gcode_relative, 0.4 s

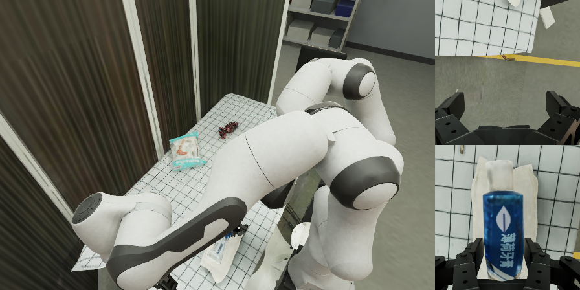R 305 314 138, 8 -5 -100, -99 -8 -7, 42. L 349 597 255, -33 -3 -94, -94 -13 33, 85. Camera 112 704 989, 36 -61 -70, -86 -51 0

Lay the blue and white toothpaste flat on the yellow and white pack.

T1 G91 G1 X-3.5 Y6.4 Z-2.1 A-0.3 B-0.2 C-0.6 S32.4
T2 G91 G1 X0.0 Y0.0 Z0.0 A0.0 B0.0 C0.0 S84.9
